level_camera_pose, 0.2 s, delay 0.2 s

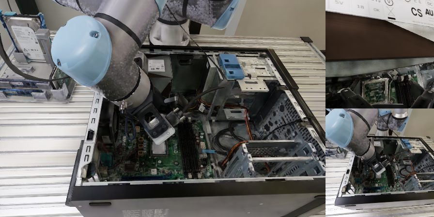R 31 418 329, 41 85 34, 91 -40 -10, 88. Camera 462, 5 76 65, 100 -7 0
R508604332541585534591460490088

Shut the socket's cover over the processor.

R509602332541585533591460491088
